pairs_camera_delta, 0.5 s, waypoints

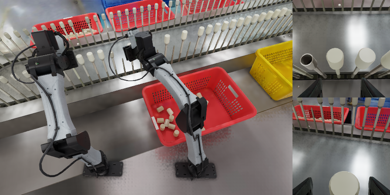R -83 -255 781, -50 -50 71, 85 -46 27, 62. L -343 -161 675, -23 -28 93, 95 -27 15, 44. Camera 874, -2 -54 -84

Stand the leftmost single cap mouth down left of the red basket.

R: rotation rx=+0.0 ry=+0.4 rz=+0.2 grip=-17 | L: position x=+0 y=+0 z=+0 rotation rx=+0.1 ry=+0.2 rz=+0.1
